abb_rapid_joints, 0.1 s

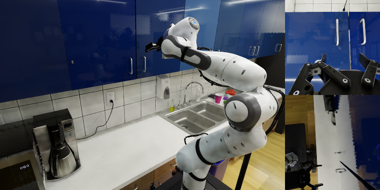R joints 3 -44 -10 -119 -1 141 -9, 472 -91 768, 90 -3 -43, 3 100 0, 88. Camera -335 572 866, 75 -55 -36, -59 -81 0
MoveAbsJ [2.6,-44.0,-10.0,-119.4,-0.6,141.1,-8.8], vmax, fine, tool0;
g_MoveTo 87.6;

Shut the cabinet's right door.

Stop;
